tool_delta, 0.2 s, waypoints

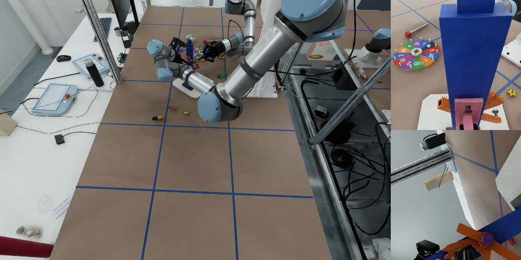R 36 821 1149, -86 19 -47, 36 88 -30, 0. L -58 791 1052, 47 71 53, 75 0 -66, 11. Camera 1006, 0 82 57, 100 0 0

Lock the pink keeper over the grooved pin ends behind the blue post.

R500500500500500500499 L502501501500500500489
